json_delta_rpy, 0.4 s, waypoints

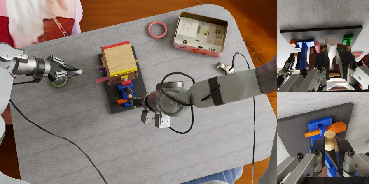R 470 -7 91, 42 38 -82, 0 91 42, 17. L 606 162 153, -1 -70 -71, 100 0 -2, 13. Camera 106 63 1254, 31 -9 -95, -26 -97 0

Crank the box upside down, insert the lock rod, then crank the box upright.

{"right": {"position": {"x": -0.1, "y": 0.2, "z": 0.0}, "rotation": {"roll": 0.1, "pitch": 0.0, "yaw": 0.1}, "grip": 0.09}, "left": {"position": {"x": 0.6, "y": -12.0, "z": 1.6}, "rotation": {"roll": 0.6, "pitch": 0.0, "yaw": -0.5}, "grip": 0.06}}
